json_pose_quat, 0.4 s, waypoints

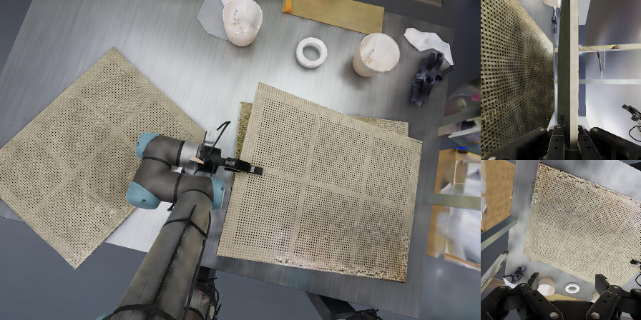R 372 -228 423, 47 13 -87, -29 96 -2, 88. L 477 167 137, -2 -99 -12, -1 -12 99, 9. Camera 435 231 686, 12 -2 -99, 20 -98 4
{"right": {"position": [0.372, -0.228, 0.423], "rotation": [0.252, -0.143, 0.957, 0.029], "gripper": 0.088}, "left": {"position": [0.477, 0.167, 0.137], "rotation": [0.662, 0.750, -0.008, -0.005], "gripper": 0.009}}

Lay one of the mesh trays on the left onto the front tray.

{"left": {"position": [0.485, 0.168, 0.137], "rotation": [0.657, 0.753, 0.032, 0.030], "gripper": 0.000}}
